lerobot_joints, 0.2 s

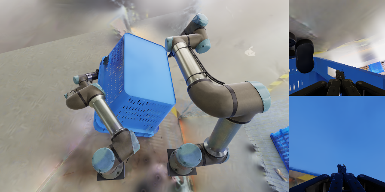R joints -85 -103 -87 -69 111 81, 630 -199 680, 15 39 -91, 94 24 25, 1. L joints -57 -180 -43 -37 24 98, 903 356 206, 57 -72 -41, 82 49 29, 1. Camera -154 12 1458, 52 -2 -85, -5 -100 -1
{"right_j1.pos": -84.6, "right_j2.pos": -103.2, "right_j3.pos": -86.6, "right_j4.pos": -69.4, "right_j5.pos": 111.5, "right_j6.pos": 80.8, "right_grip.pos": 1, "left_j1.pos": -56.8, "left_j2.pos": -180.1, "left_j3.pos": -43.1, "left_j4.pos": -36.9, "left_j5.pos": 24.4, "left_j6.pos": 97.6, "left_grip.pos": 1}

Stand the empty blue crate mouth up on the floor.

{"right_j1.pos": -84.6, "right_j2.pos": -103.2, "right_j3.pos": -86.6, "right_j4.pos": -69.4, "right_j5.pos": 111.5, "right_j6.pos": 80.8, "right_grip.pos": 0, "left_j1.pos": -57.4, "left_j2.pos": -180.7, "left_j3.pos": -41.8, "left_j4.pos": -37.0, "left_j5.pos": 24.5, "left_j6.pos": 97.0, "left_grip.pos": 2}
